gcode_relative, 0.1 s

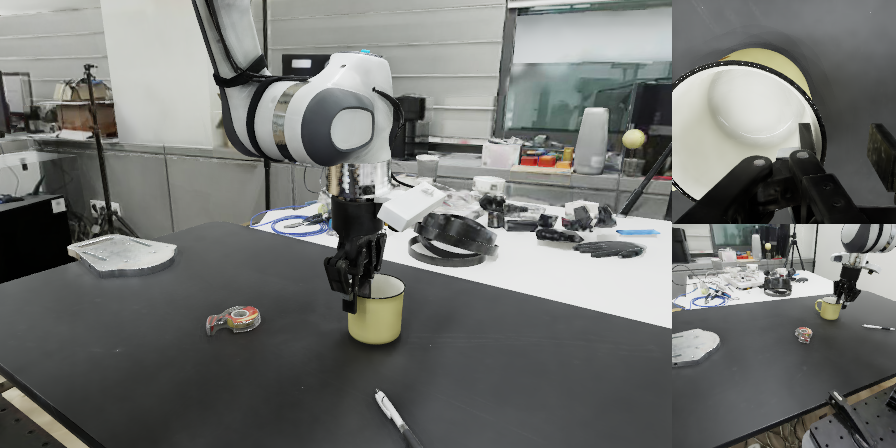R 551 -118 85, 5 1 -100, -100 -2 -5, 36. Camera 2 -449 399, 79 53 -29, 56 -83 0

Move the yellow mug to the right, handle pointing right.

G91 G1 X-0.2 Y0.1 Z-0.3 A0.0 B0.0 C0.0 S36.1
